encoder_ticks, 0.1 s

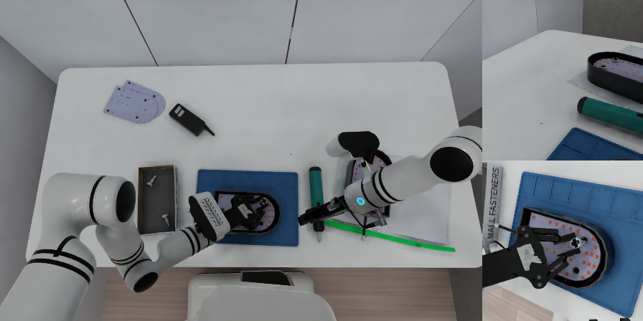R joints 48 62 -145 -97 113 56 18, 231 -123 163, -18 46 -87, 24 -83 -50, 22. L joints -74 -112 48 -90 44 76 22, 278 -22 74, 47 -71 -53, -83 -56 1, 15. Camera 157 -2 852, 28 4 -96, 2 -100 -3
2596,2755,400,944,3335,2685,2252,22,1206,769,2590,1029,2548,2912,2302,15

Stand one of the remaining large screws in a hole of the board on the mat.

2596,2755,400,944,3335,2685,2252,22,1214,777,2582,1031,2555,2906,2308,9
